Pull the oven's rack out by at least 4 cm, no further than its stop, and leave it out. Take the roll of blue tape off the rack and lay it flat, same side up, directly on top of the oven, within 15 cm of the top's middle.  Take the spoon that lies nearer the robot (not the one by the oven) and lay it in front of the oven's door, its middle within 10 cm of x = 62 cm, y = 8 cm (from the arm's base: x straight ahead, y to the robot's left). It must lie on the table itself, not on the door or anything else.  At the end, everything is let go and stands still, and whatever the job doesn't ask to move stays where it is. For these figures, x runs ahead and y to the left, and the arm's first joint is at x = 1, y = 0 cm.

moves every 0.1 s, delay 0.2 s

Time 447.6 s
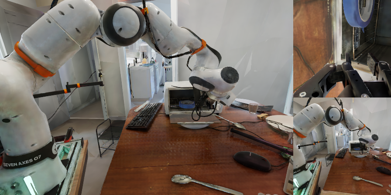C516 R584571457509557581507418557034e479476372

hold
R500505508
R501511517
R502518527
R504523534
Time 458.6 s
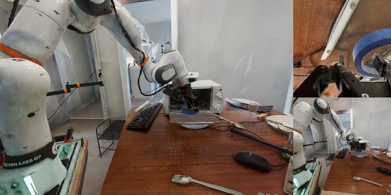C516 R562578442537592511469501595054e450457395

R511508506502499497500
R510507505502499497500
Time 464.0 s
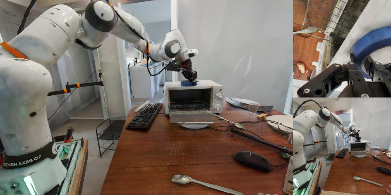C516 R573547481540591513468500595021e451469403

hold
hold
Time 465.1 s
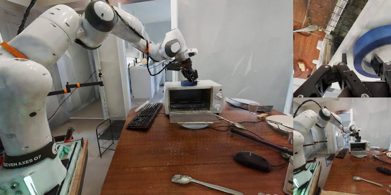C516 R573544481541590513468501595046e451467403

R468487448500506506500
R466508429500509508500
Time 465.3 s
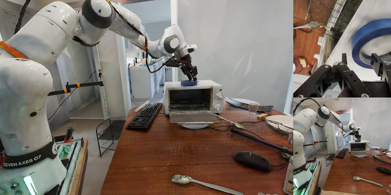C516 R572538480542590513469501595046e449463401

R466521418501511509500
R466526414501511509500
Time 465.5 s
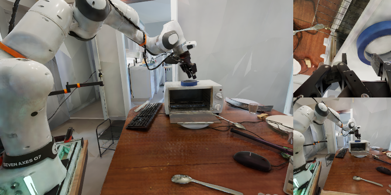C516 R569537472539592511473500596046e446457398

R465527414502511508500
R464526415503510508500
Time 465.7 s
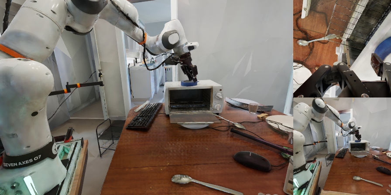C516 R567541459535593507479500598046e444453395

R463525417503510507500
R463525418504510507500
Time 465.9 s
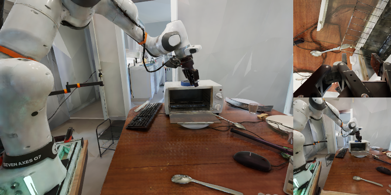C516 R564546447532595505485500599046e443448391

R463525419504511507500
R464525419504511507500
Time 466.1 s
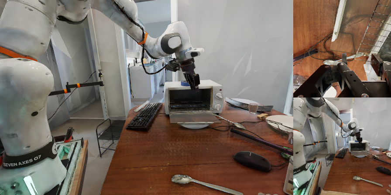C516 R561550434528596503491500600046e442445386

R465524420504511507500
R466524421504510507500
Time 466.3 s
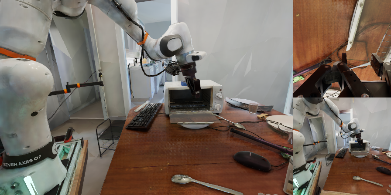C516 R558554422525597501497500600046e441442382

R467524422504510506500
R467524423504509506500
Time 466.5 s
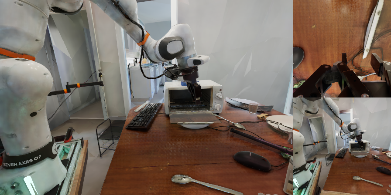C516 R555558409521598499504500600046e441440378

R468525424505509506500
R468525425505509506500
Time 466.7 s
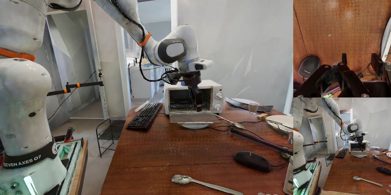C516 R552562397517599498510501599046e442439375

R469525426505509506500
R470525427505510505500
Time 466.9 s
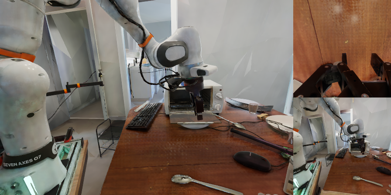C516 R549567385513599497516501599046e443438371

R471525428505510505500
R472525430504509505500
